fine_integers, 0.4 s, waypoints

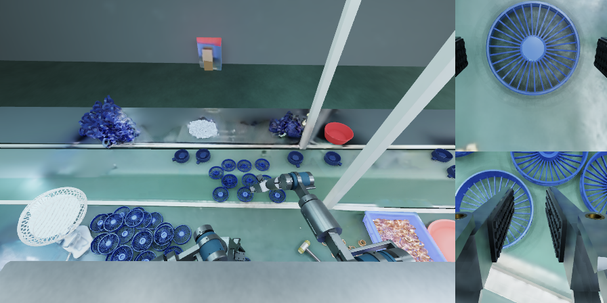R 587 -127 55, 46 19 -87, 38 -93 0, 25. L 232 -52 41, -4 -35 -94, -99 11 0, 92. Base. Camera 52 1 947, 66 1 -75, 0 -100 -1
58703,-12692,5488,-28876,-5617,-7629,2539,23195,-5215,4092,19052,-21251,3505,9170,0,0,0

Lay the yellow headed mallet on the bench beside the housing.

52181,-17806,7461,-28927,-6673,-6650,3798,24332,2066,7832,19029,-21279,3535,9330,-3,5,1
